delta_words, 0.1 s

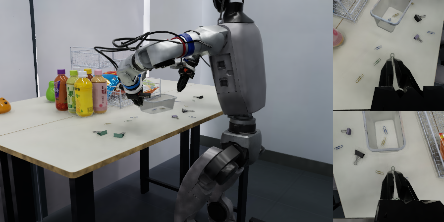R 55 284 1461, -39 88 -29, -59 1 81, 6. L -92 284 1191, 17 77 62, 96 1 -28, 6. Camera 351, 0 25 97, 100 0 0

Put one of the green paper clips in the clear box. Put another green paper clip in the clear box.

R left 14 up 18 near 15 tipnear 2 ccw 2 tipleft 3 close 6 L right 11 up 5 away 27 tipnear 1 cw 3 tipright 1 close 6
